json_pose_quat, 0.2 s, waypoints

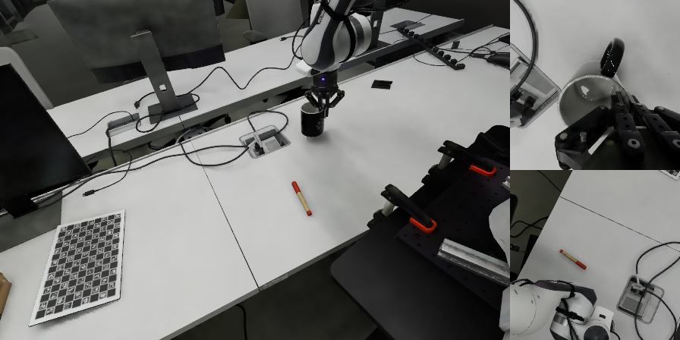R 596 -142 109, -1 1 -100, -80 -60 1, 7. Camera 43 448 635, 65 -34 -69, -57 -81 -15
{"arm": {"position": [0.596, -0.142, 0.109], "rotation": [0.001, -0.895, 0.445, 0.008], "gripper": 0.007}}

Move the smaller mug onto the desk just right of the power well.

{"arm": {"position": [0.602, -0.149, 0.082], "rotation": [0.001, -0.894, 0.447, 0.000], "gripper": 0.000}}
